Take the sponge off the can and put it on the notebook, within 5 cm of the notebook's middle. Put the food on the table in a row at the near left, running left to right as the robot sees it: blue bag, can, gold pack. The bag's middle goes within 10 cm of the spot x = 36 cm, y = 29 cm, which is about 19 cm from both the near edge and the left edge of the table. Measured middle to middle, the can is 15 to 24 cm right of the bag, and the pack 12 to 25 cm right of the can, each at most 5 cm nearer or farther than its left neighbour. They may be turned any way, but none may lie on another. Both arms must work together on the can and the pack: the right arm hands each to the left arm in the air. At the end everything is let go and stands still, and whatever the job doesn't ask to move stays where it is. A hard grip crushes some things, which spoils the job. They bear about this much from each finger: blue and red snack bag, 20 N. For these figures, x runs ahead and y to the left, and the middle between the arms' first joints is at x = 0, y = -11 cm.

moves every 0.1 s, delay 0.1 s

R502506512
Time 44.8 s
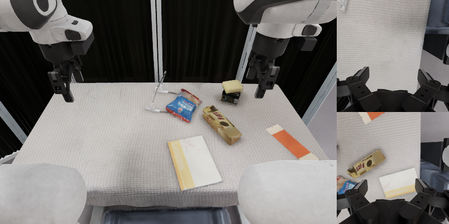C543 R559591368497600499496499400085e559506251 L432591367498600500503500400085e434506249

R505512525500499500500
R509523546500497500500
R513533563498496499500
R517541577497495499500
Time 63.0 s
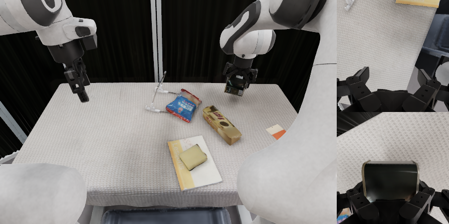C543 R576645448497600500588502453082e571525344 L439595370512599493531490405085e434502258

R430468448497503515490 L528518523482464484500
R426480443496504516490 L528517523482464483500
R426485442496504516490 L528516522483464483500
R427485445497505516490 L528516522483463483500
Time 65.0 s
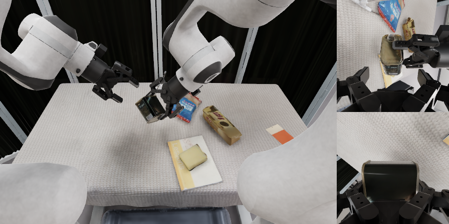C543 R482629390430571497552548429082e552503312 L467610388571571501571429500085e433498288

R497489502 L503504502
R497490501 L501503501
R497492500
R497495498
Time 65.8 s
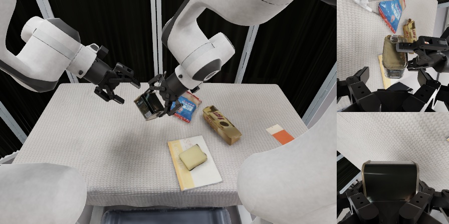C543 R481626390430571498552550431082e551502310 L468611388571571502571429502085e433498290

hold
hold
hold
hold
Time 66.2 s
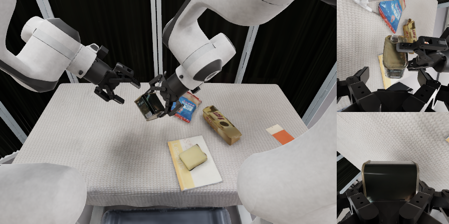C543 R482626390429571498552550430082e551502310 L468611388571571502571429502085e433498290

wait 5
L507506499
L514512498
L521519497
L525526495
L526530495
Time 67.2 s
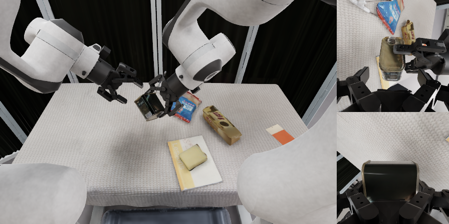C543 R481626390429571498552550430082e551502310 L471612389571570504570429503085e434498290

L525532495
L517525497
L510518498
L504511498
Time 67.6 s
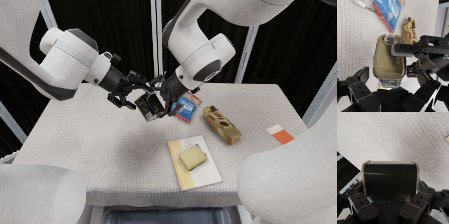C543 R481627390429571498552550430082e551502310 L477618388571570503570429503085e435499294

R500499502 L501507500
R500499502 L501505500500502500460
L502505500500502500460
L502505500500501500460
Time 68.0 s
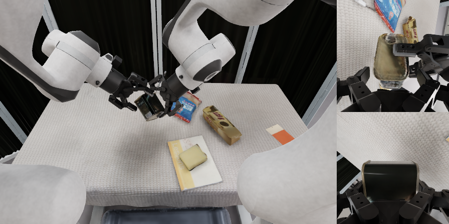C543 R481626390429571498552550430082e551502310 L478620388571570502570429502076e435499295

L502503500500501500461
L502501500499501500475
L502500500499501500477
L502499500499500500477
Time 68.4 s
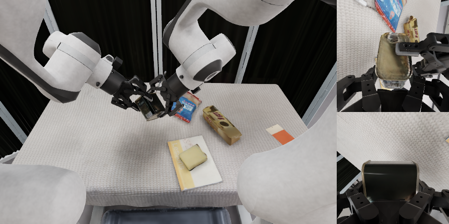C543 R482627390429571498552550430082e551502310 L478621388571571502571429502053e435499296

R498499499 L502499500499500500477
R498499499
R498499499
R498499499
R498499499
R498499499500499500514
R498498499
R498498499
R498498499
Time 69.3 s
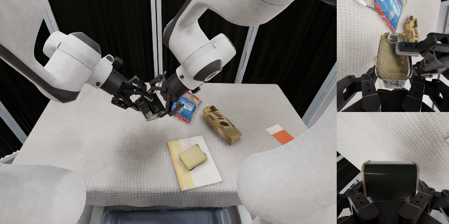C543 R482627390429571498552550430083e551502310 L478621388571571502571429502053e435499297

R509489499
R520480499 L501499498
R536474500498506499500 L500499497
R552470502496513497500 L499499496
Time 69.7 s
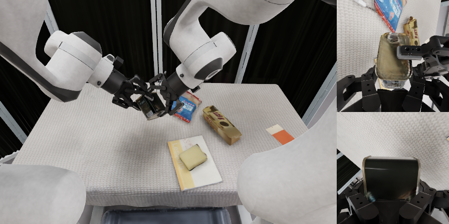C543 R482625390428570497552550431085e551502309 L478621389571571502571429502053e435499297

R564482501491525493500 L490503493505506500490
R570494498487534490500 L481507490511512501490
R571508493484541489500 L466510488520520501490
R571519488482544488500 L453510489527526501490
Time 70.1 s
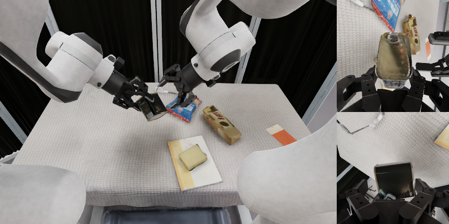C543 R496618394431572506537543418085e551500300 L478622387571571501571430494053e435499298

R570524487482545489500 L443509489531530500490
R570525488482546489500 L439508489533532500490
R570524489482547490500 L439508488534533500490
R570523490482547490500 L441508488535534500490
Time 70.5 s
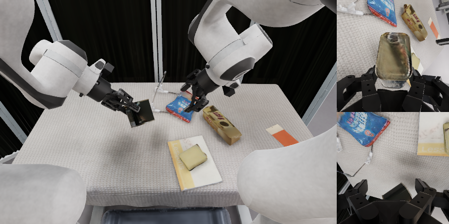C543 R512624394444581519503525403085e549499293 L464627384570571501563438453053e432499299

R570523489482546490500 L443508487535534500490
R571523489482545489500 L444508487535534500490
R570522488482545488500 L443512487534534500490
R570522488482545488500 L443516487533533500490
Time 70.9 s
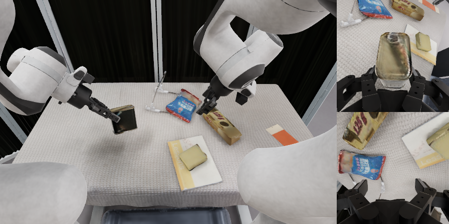C543 R527628394458587525466511407085e549499292 L450631381570571501544458421053e429500301

R568524488482545489500 L448522489529529499490
R568526488483545489500 L453526491524524499490
R560534491485541491500 L460528494519520499490
R551542493487536492500 L464529495516517499490
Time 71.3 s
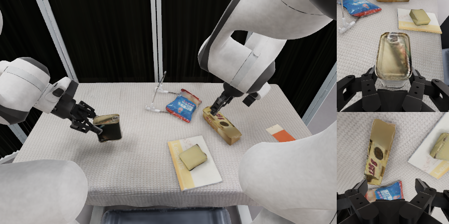C543 R547633393482596521426501433085e549499295 L435639377570571502515488402053e425502308

R532549496491524496500 L474519498511512499490
R515553498495514499500 L482509500507507499490
R504542499498507502500 L488499502504504499490
R500529498499505503500 L492493503504502499490
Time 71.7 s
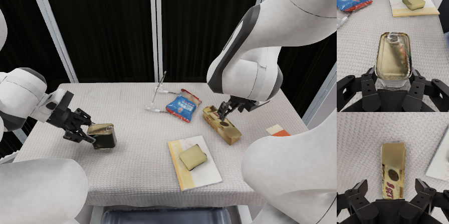C543 R557644393493599516413502451085e557500305 L429647375570571500504497400053e422505316

R501516498499504503500 L493490502504501499490
R505506498500503501500 L493490500503501499490
R507503498 L494491499
R507503496 L495492498
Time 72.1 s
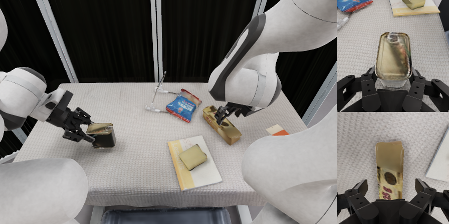C543 R556648394491598515412499452085e563502311 L428647376570571501503499400053e422506317

R506503495 L497493498
R504504495 L500494499
R502504495 L502496499
R500503495 L503498498
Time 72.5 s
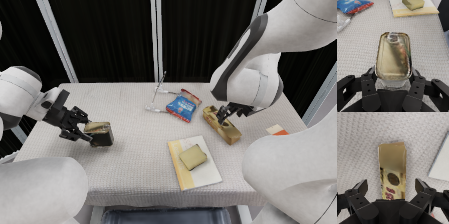C543 R557649394491598516411499454085e563502311 L426645377571571502502500400053e421505316

R499502497 L503500497
L503502497
L502502498
hold
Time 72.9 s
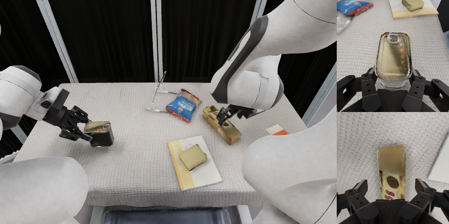C543 R558649392491598515411499454085e563502311 L427645376571571502502500400053e422505315

hold
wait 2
R498510503 L499506502
R497519504 L499511503
R496529505 L499517503
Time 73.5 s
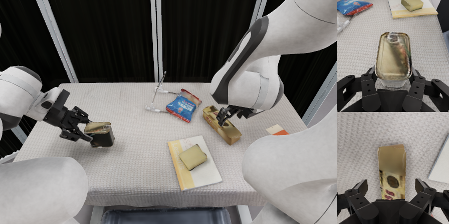C543 R558650393492598516411500453085e564503312 L427645376571571501502500400053e422505315

R495535506 L500522503
R494537507 L500526504
R495537511 L500529505
R497525511 L499525507
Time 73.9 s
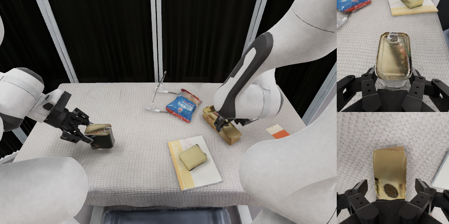C543 R556659392491598516411500454085e569507321 L427648375570572500502499400053e422505316

R499515511 L499520509
R502505509500501499460 L498514510502499498490
R504498508500501499460 L498511511502498498490
R504495507500501499460 L499509511503498498528
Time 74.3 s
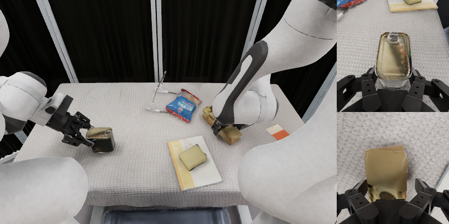C543 R555664393490598515411498454077e570511327 L427651374570572500501498400053e421507319

R503495506500501499460 L499509509502499499528
R503494505500501499474 L499507505501500499528
R503494504500501499475 L499505502500500500519
R503477504500500499475 L489493498499500500508
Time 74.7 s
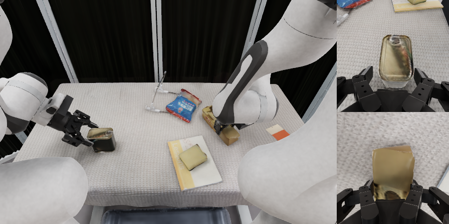C543 R555664394490598515411499454054e570510327 L427652377570571502503501400076e420508321

R503459503500500499475 L479480496
R502439502500499498490 L470462494
R505424500500496497490 L464447491
R493425497500483495490 L481428492
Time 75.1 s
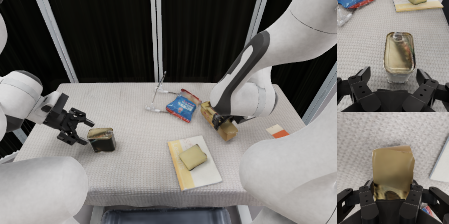C543 R553656396487598515411496455054e568507321 L422649379571570503503501400080e420508320

R480431494501470494490 L501415494499500503500
R463448496501461495490 L537426499498500507500
R452461500501456497490 L565442502498501511500
R442472503501454499490 L586463501498501513500
